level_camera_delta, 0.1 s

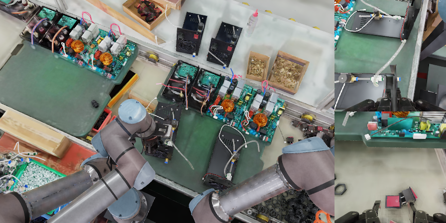R 632 1422 424, -50 83 24, 41 -1 91, 46. L -32 1155 354, 25 97 -4, -21 1 -98, 9. Camera 1487, 0 92 39, 100 0 0

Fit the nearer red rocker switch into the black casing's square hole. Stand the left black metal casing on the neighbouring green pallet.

R490521503500499501501 L500500500500500500491
